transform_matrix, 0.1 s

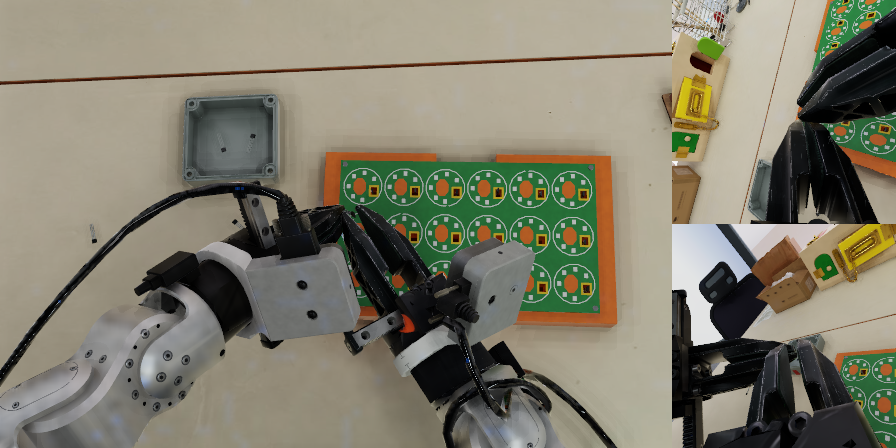R 317 22 118, 85 53 0, 50 -80 -32, 8. L 323 41 112, 61 -60 -52, -75 -23 -62, 2. Camera 163 -12 690, 26 9 -96, 1 -100 -8
right matrix: 0.172 0.503 0.847 0.317 -0.267 -0.804 0.532 0.022 0.948 -0.318 -0.004 0.118; gripper: 0.008
left matrix: -0.250 -0.750 0.613 0.323 -0.768 -0.232 -0.596 0.041 0.589 -0.620 -0.518 0.112; gripper: 0.002

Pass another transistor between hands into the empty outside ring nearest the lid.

right matrix: 0.164 0.506 0.847 0.316 -0.268 -0.803 0.532 0.022 0.949 -0.314 0.004 0.118; gripper: 0.000
left matrix: -0.248 -0.750 0.613 0.323 -0.769 -0.233 -0.596 0.041 0.589 -0.619 -0.519 0.112; gripper: 0.000
